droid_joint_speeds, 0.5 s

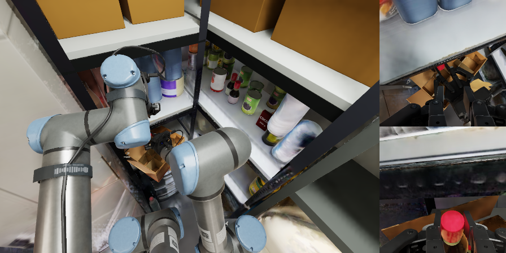R joints 116 -62 134 -238 -75 3, 452 208 290, 74 63 -24, 62 -77 -12, 29. L joints -76 -57 -106 -81 88 5, 372 172 531, 44 6 -90, 13 -99 0, 26. Camera -70 18 998, 64 -4 -77, -2 -100 3

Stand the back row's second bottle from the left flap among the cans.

[-0.18, -0.67, 0.33, 0.44, -0.02, -0.06, 1.00, 0.00, 0.00, 0.00, 0.00, 0.00, 0.00, 0.70]
